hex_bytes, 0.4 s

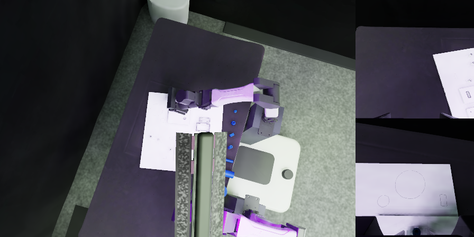R -3 1301 322, -70 72 6, 8 0 100, 33. L 21 1126 -110, -71 68 21, 28 0 96, 73. Camera 1338, 1 98 20, 100 -1 0

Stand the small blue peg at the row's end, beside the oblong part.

7FE80082E8008008008E680080080080080080001F
